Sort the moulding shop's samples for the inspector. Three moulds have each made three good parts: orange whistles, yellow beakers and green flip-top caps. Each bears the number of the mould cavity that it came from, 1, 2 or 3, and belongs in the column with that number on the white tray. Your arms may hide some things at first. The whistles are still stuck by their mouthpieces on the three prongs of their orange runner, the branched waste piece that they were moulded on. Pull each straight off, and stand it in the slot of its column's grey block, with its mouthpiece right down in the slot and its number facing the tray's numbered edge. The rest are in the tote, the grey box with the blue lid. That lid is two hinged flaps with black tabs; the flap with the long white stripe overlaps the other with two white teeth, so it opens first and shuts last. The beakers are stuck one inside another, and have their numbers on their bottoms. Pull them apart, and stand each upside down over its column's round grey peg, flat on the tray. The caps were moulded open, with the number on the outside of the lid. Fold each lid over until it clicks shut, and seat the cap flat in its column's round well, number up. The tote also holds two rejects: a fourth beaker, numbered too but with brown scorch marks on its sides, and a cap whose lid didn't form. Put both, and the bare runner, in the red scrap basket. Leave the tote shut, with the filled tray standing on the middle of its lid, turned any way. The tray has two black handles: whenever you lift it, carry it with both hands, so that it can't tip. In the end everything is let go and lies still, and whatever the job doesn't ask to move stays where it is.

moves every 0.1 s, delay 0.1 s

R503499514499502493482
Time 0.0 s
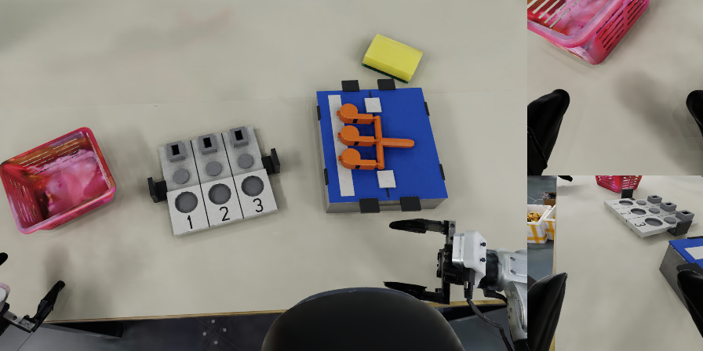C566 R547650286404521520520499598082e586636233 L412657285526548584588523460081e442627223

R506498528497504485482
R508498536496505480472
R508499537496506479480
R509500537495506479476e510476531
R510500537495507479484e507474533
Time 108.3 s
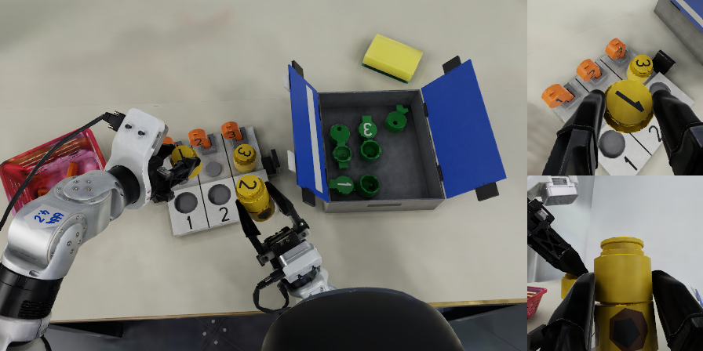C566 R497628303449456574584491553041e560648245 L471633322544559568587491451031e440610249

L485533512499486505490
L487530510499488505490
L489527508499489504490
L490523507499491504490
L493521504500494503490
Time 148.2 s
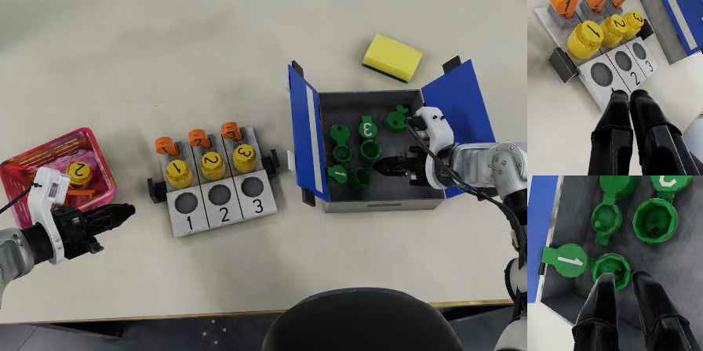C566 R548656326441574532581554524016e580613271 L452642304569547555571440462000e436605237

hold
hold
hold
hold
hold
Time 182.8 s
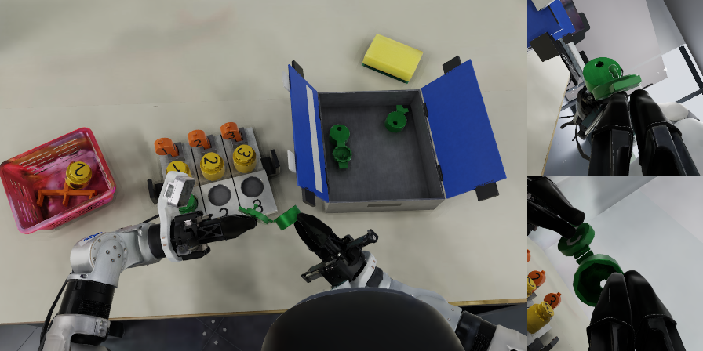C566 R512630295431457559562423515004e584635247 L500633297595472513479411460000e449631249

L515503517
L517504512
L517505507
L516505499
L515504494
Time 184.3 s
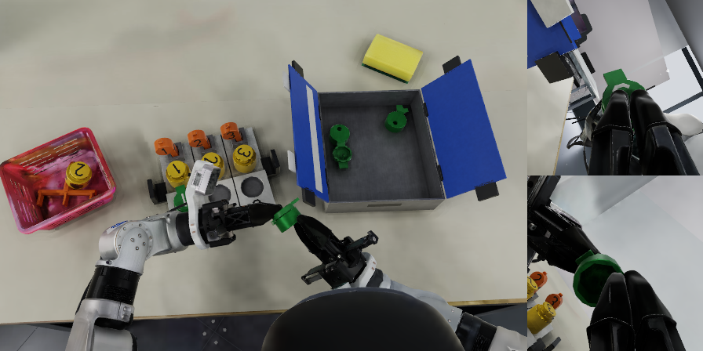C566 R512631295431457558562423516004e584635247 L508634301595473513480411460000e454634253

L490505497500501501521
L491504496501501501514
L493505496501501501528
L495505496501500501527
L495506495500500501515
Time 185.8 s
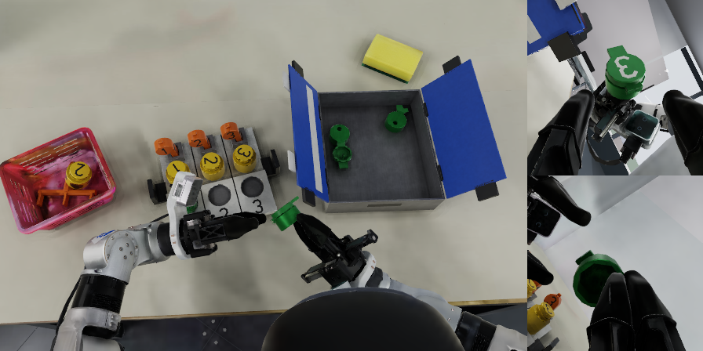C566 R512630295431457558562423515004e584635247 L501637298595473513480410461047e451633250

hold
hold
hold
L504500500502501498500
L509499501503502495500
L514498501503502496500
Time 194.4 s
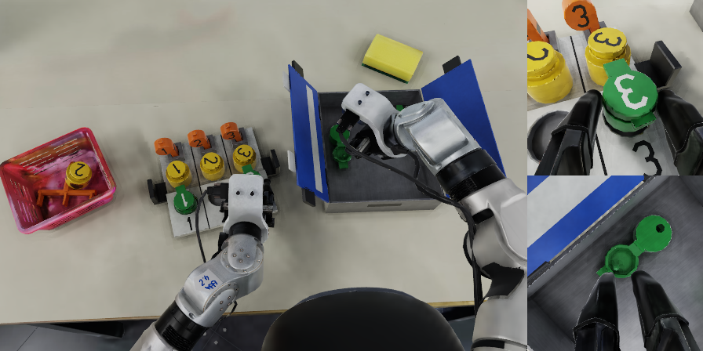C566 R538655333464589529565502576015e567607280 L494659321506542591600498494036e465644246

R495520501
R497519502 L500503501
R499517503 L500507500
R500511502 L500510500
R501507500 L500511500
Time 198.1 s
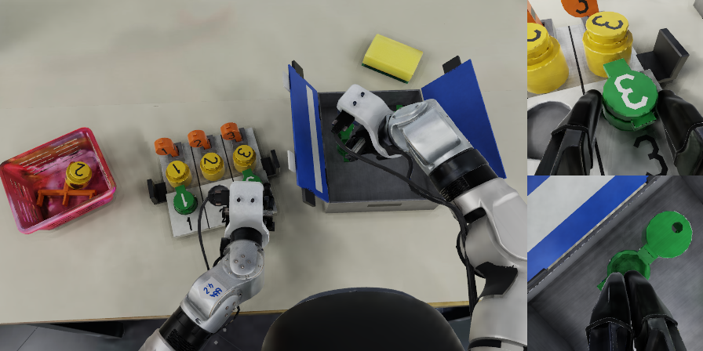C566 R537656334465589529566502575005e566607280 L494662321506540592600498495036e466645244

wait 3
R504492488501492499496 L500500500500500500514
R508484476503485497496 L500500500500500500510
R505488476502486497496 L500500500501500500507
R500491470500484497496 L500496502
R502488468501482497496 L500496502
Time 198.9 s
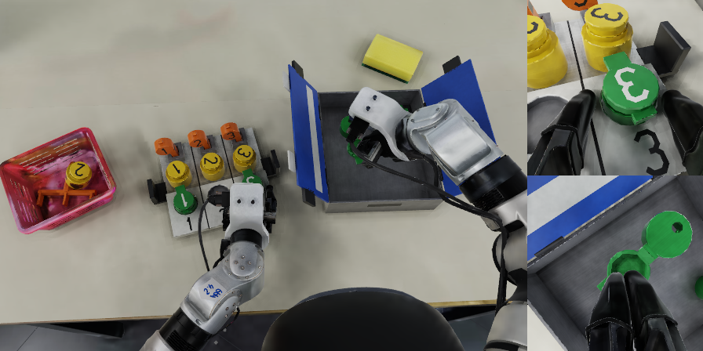C566 R540649328462588529555496583005e574604276 L494663321506541591600498495045e466645244

R505491475501486497496 L500497501
R500492473501483497496 L500486497
R502490470502481496496 L499475493
R505487468504479495496 L498470489502506500500
R501488468505477495496 L496472489503510502500
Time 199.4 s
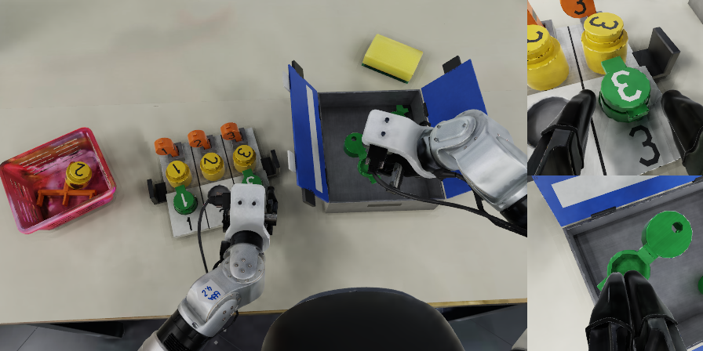C566 R543642316460589522533492594005e583599270 L495660319507541591600499493045e464645243

R499490470505476495496 L496478489504515503500
R498491471505477495496 L498481489505519503500
R495494474504477495496 L496483488505520504500
R495495475504477495496 L497481488506520503500
R493496478505477495496 L498480488507520502500
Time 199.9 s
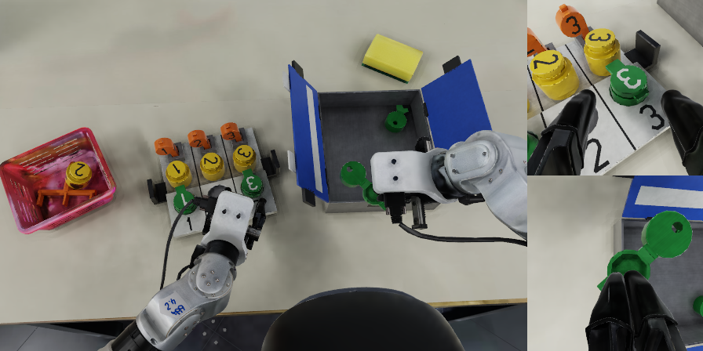C566 R542637302458590513494483598005e589595262 L492653312529540587593509465045e451637239

R492497480506478495496 L497481488507521502500
R489499482506478495496 L497481489508521503500
R488500484506478495496 L497481489508520503500
R486502487506478495496 L497481488508520504500
R484504488506478495496 L496482488508520504500
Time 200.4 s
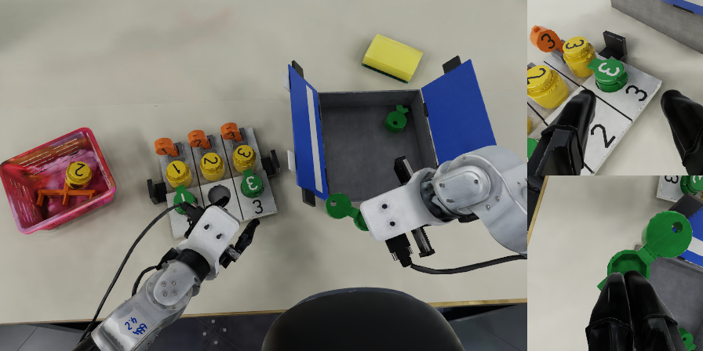C566 R539636294460592506463478590005e590594261 L491650306551539576578515439045e442627234

R482506491505478495496 L496483489508520504500
R481508492505479495496 L497484489509520504500
R480510495505479495496 L497484488509520505500
R479512497505479495496 L497485487508520505500
R476513500505479495496 L498485487508521505500
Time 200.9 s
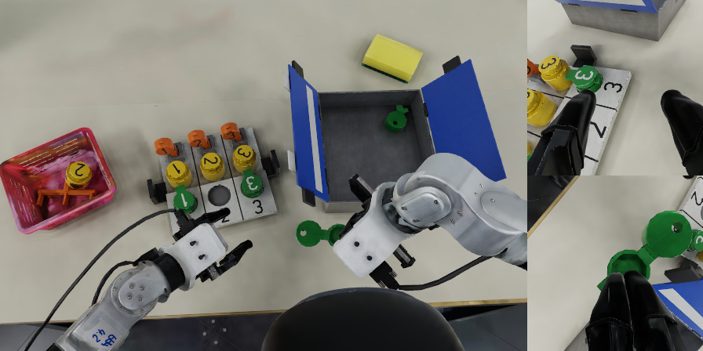C566 R529638289464593500433474569005e585596267 L492647299571540559554525419045e438619231

R475514503505480495496 L498485487508521505500
R476514505505482495496 L499486488508519505500
R480514506505484495496 L499488490507517505500
R485512506504488496496 L500489493506513504500
R493508505502494497496 L500489493506513504500
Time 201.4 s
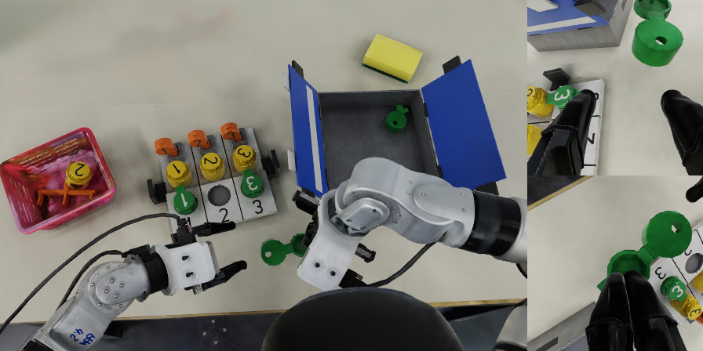C566 R518643288470595497413474543005e575599276 L493643292582542538525533409045e437614231

R498504504 L501489492506514503500
R500502503 L501489494506512503500
R500502502 L503492498505508502500
R500502502e500494499 L505495501504505502500
R500502501e500493499 L507497502503504501500
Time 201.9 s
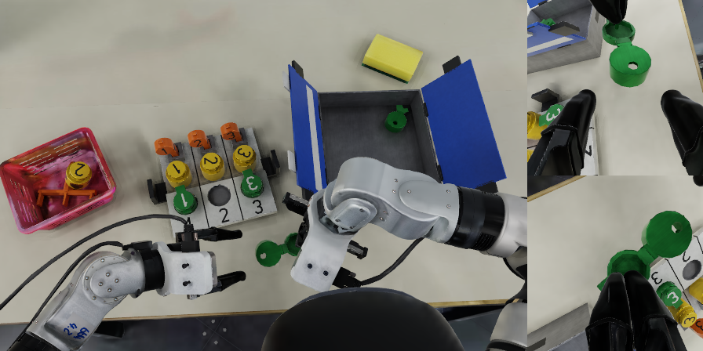C566 R517644289472596497411475539005e573600277 L495641288586545525507538408045e437613232

L507499501502503501500
R500502498 L507499501502503501500
L504498501502502500500
L501498502
L499497503
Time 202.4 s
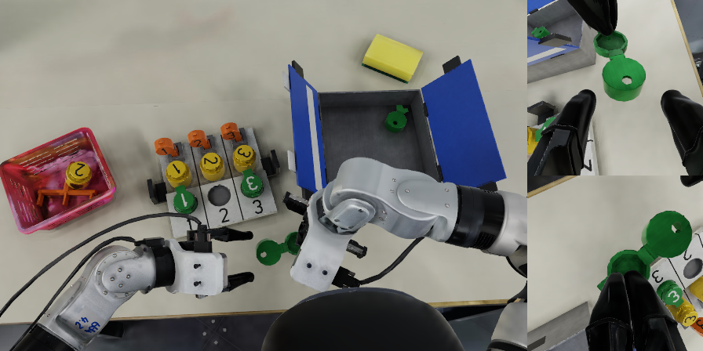C566 R517644289472596497411475539005e573598277 L498642288586546521502539408045e437615234

L499496503
L499495504
L499495504
L499495503
L499496503
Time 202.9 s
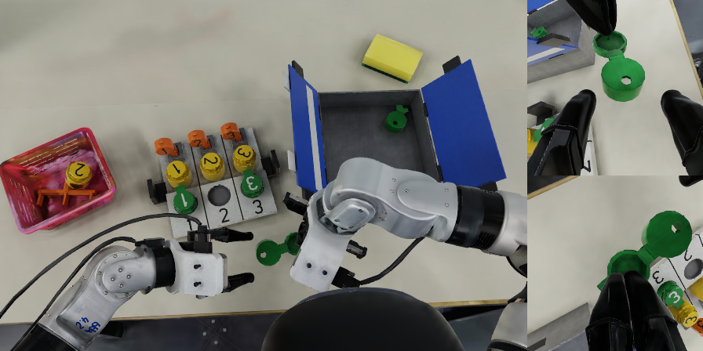C566 R517644289472596497411475539005e573598277 L498642288586546521502539408045e437615234

L500497502
hold
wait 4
L505502500
L510504500500499501500
L513507499
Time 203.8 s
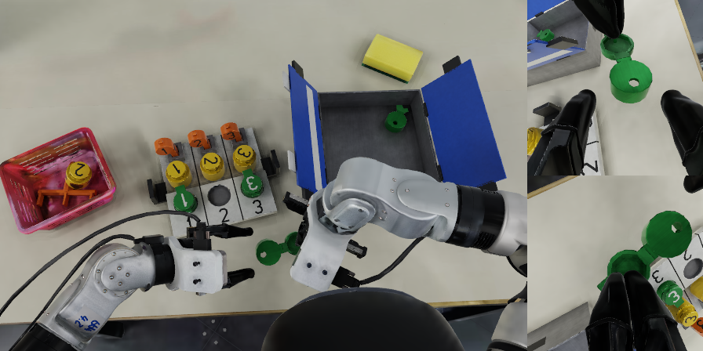C566 R517644289472596497411475539005e573598277 L499641289587545523503541409045e437616235

L512509498
L510509499
L508508499
L505507499
L506506499
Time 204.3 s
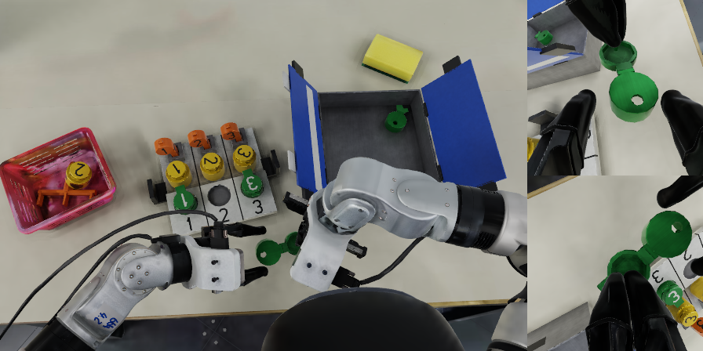C566 R517644289472596497411475539005e573598277 L503643290586545524503541409045e439619237

L507506499
L508507499
L506506498
L503504498
L502503498
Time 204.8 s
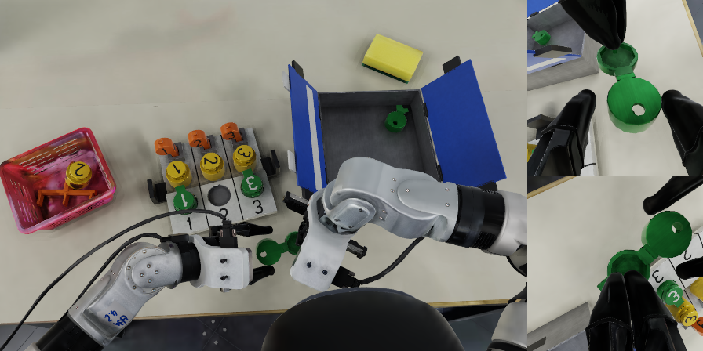C566 R517644289472596497411475539005e573598277 L505644290586545524504541409045e439621238

L502502498500501500460
L501502497500500501460
L501501499500500500465
L501501499500500500465
L501501499500500500465
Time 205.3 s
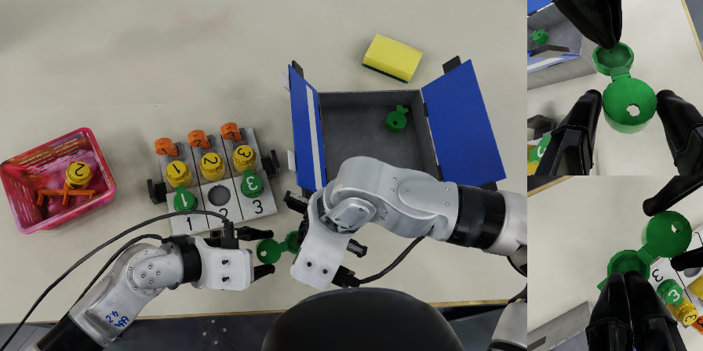C566 R517644290472596497412475540005e573598277 L506644290586546523503540409036e439621238

hold
hold
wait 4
R500500500500500501514
R500500500500500501514
R500500500500500500510
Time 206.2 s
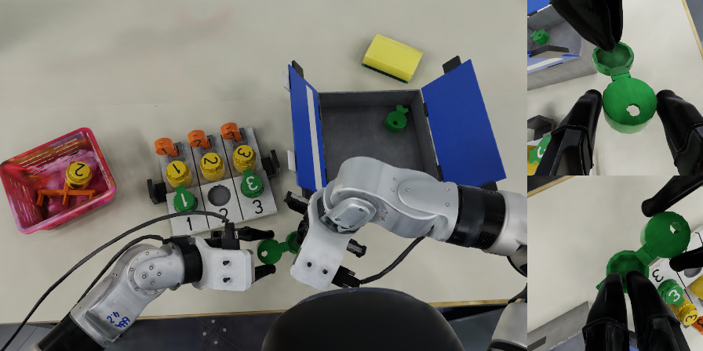C566 R516644289471596497412474539017e573598277 L506644290586546524503541409036e439621238

hold
hold
hold
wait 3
R501495499
R502489498
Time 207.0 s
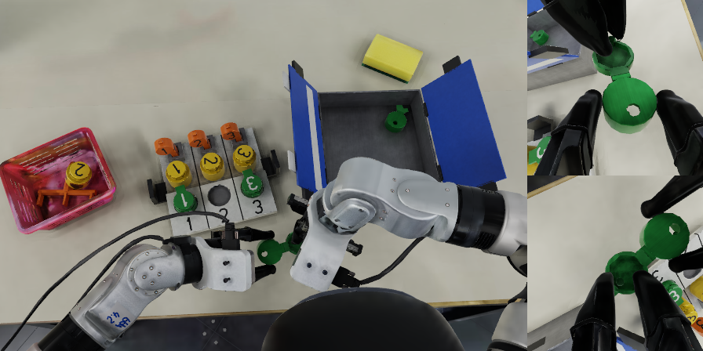C566 R517644289472596497412475539018e573598277 L506645290586546524503541409036e439621238

R503485497
R502483497
R507487500497501505482 L499500499501498495490
R511490503494503509482 L499500498503496491490
R511494505491504512495 L499498500505494487490
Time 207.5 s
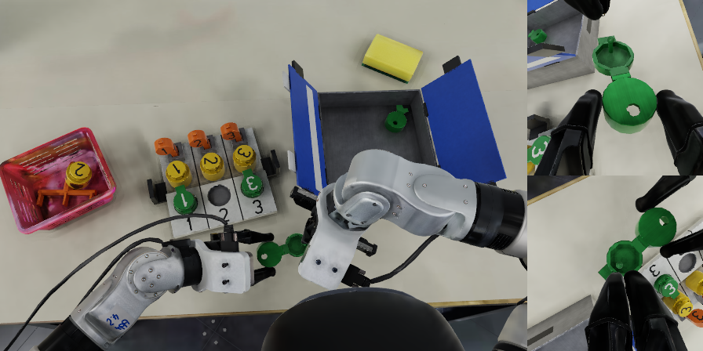C566 R519639289469595496413474542003e575596276 L506646289587544524506539408036e440622237

R507495505491504513500 L499495501507493486490
R503497507491504514500e507503494 L498496501507493486490
R501498509491505514500e504504496 L498496500507493487490
R499503509490505513500 L499496500507493487490
R498506509491505512500 L499497499506494488490
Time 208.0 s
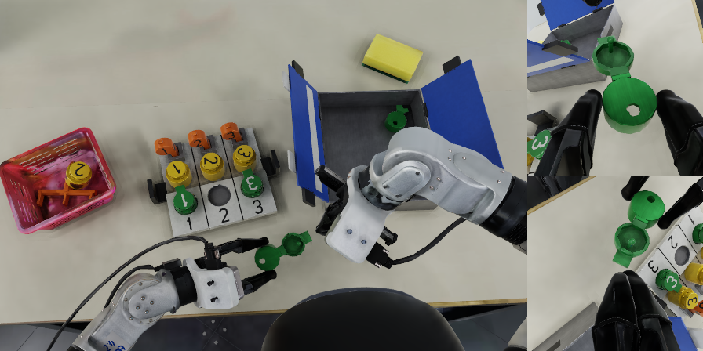C566 R522638292452587485422466553000e580598273 L504646288590524537524543413036e441627230

R497504507494503508500 L499497499505496491490
R497503505496503506500 L499498499504497493490
R496504504497502505500 L500498499503498494490
R496505504496502505500 L500499499502498494490
R496505504496502506500 L500499498502498495490
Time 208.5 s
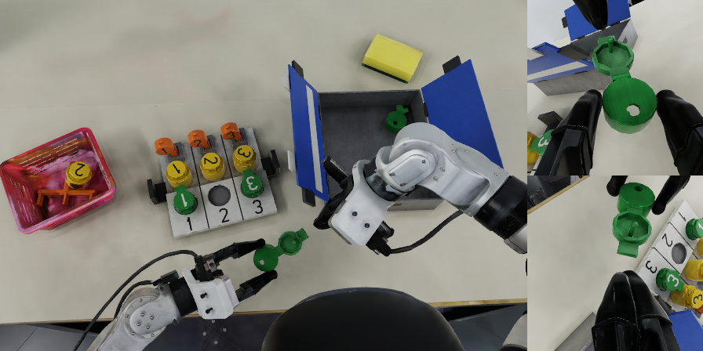C566 R521641295443580481429464560000e579602273 L503645288590511543534545417036e444631226

R496505505496503506500 L500499497502498495490
R497503503498502504500 L501499497501498496490
R497500502 L501499498501499497490
R498498500 L502499499
L502499499
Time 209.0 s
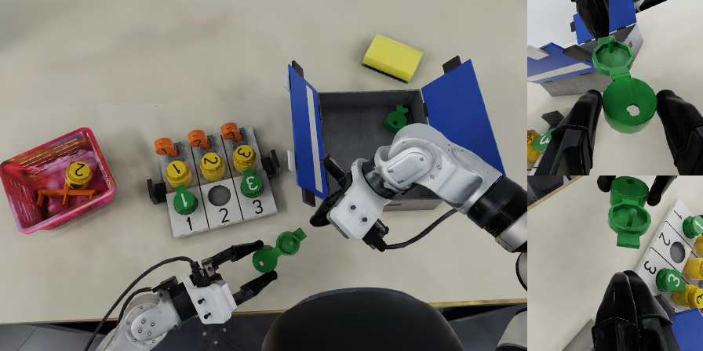C566 R520643296439577479432463563000e578605274 L503646287589506546539545419036e445632225

R499499499 L502499499
R499499500 L502498499
L502499499
hold
hold
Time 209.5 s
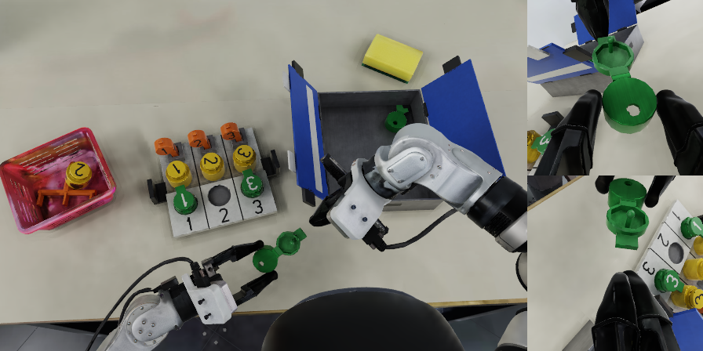C566 R520643296439576479432463563000e578605274 L503646287589505546539544419036e446632225

hold
hold
R493504496
R486508492
R482508488
R484506488
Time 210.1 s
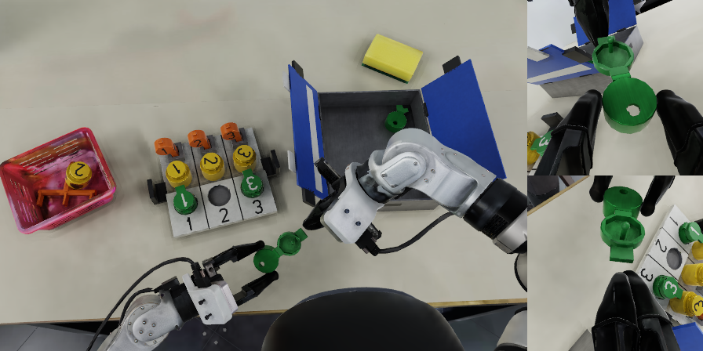C566 R517644294437575479433462564000e578605274 L503646287589505546539544419036e446632225

R488497487
R490488485
R490485483
R489485483
R485490484
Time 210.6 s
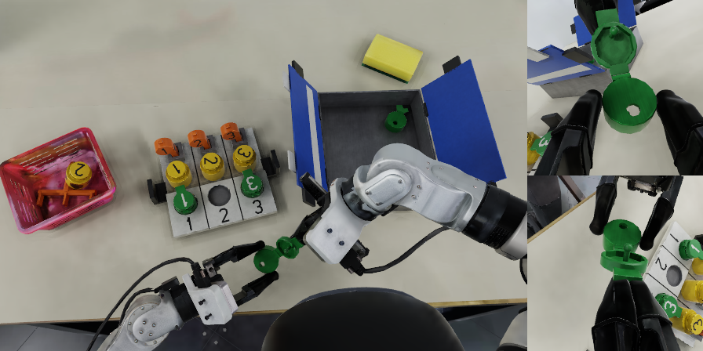C566 R512641287439576479432463564000e578603274 L503645287589505546539545419036e446632225

R483496485
R481502487
R481506488
R486510493
R489512497
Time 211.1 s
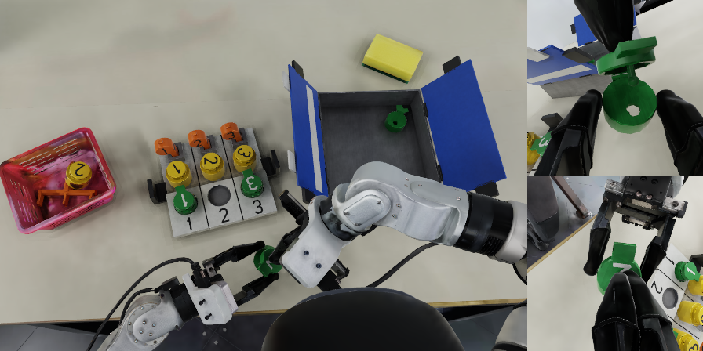C566 R505641282438576479433463564000e576602276 L503645287589505546539545419036e446632225

R495515503
R499517507
R502517510
R502516510
R502513509503500498500 L500498499
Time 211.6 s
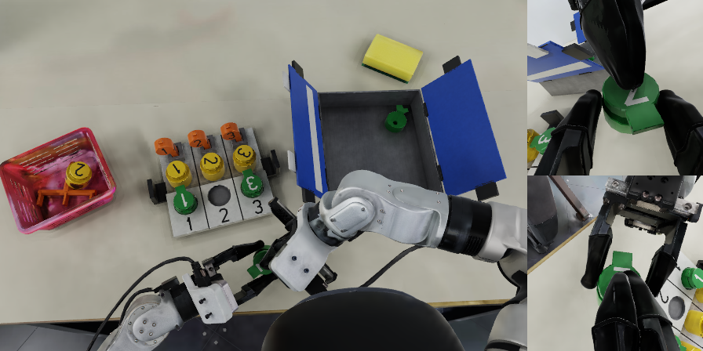C566 R502646282438575477432463564000e574605277 L503646287588506546539544419036e446632225

R503509507503501498500 L500497499
R504507506502502497500 L501496498
R504506505502502497500 L501496498
R504498502501502497500 L501496498
R505490498501502497500 L501496498
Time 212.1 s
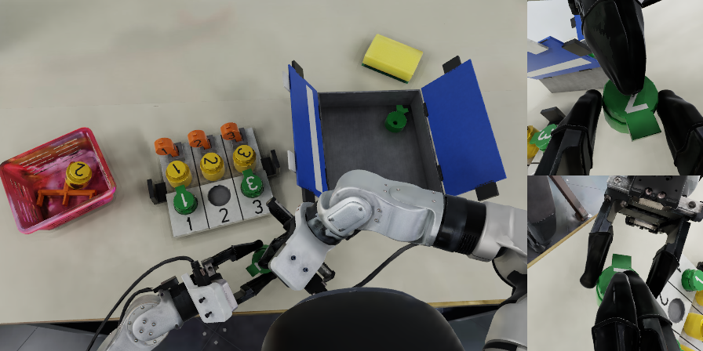C566 R502647282438575477431462562000e573606277 L503647288588507547540544419036e446632225

R510485499501502498500 L501497499
R514483503e511494493
R518482507 L498505502
R519481508 L498505503498498502490
R512487505 L498506503498498502490
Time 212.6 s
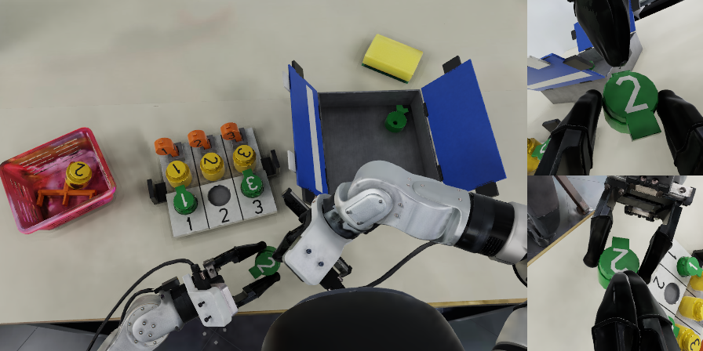C566 R508640283439577480432463564000e577603275 L504644286589503545539545420036e446632225

R505493502 L498504502
R500497500 L498503501
L499502501
hold
hold
